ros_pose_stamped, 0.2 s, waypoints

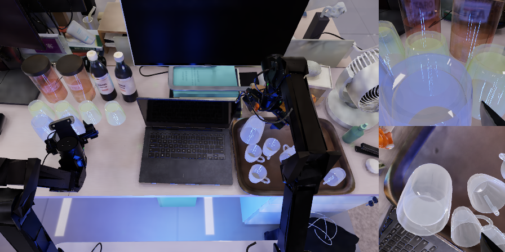R 441 -290 147, 3 -3 -100, -76 -65 0, 84. L 448 365 67, 88 40 -27, 41 -91 0, 87. Camera -4 -29 847, 51 -3 -86, -1 -100 2
right_pose: {position: {x: 0.4413, y: -0.2900, z: 0.1470}, orientation: {x: 0.908, y: -0.419, z: 0.019, w: 0.009}}
right_gripper: {position: 0.0843}
left_pose: {position: {x: 0.4484, y: 0.3654, z: 0.0671}, orientation: {x: -0.778, y: -0.168, z: -0.593, w: 0.126}}
left_gripper: {position: 0.0870}

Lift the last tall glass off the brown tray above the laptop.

right_pose: {position: {x: 0.4448, y: -0.2885, z: 0.1399}, orientation: {x: 0.910, y: -0.415, z: 0.016, w: 0.017}}
right_gripper: {position: 0.0851}
left_pose: {position: {x: 0.4301, y: 0.3577, z: 0.0754}, orientation: {x: -0.786, y: -0.163, z: -0.583, w: 0.129}}
left_gripper: {position: 0.0871}
